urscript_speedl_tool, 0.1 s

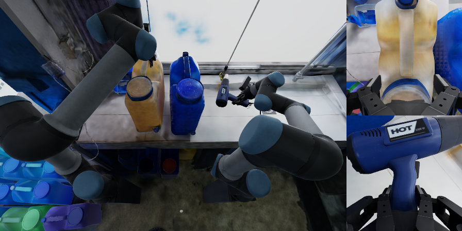R 407 858 581, -32 93 20, 57 1 82, 36. L -143 570 584, 0 100 0, 100 0 -5, 85. Camera 1028, 1 88 48, 100 -1 0

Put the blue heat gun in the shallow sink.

speedl(in_tool([-0.119, -0.067, 0.226, 0.08, 0.16, 0.09]), a=5) # right
rq_move(255) # right
speedl(in_tool([0.000, 0.000, 0.000, 0.00, 0.00, 0.00]), a=5) # left
rq_move(0) # left
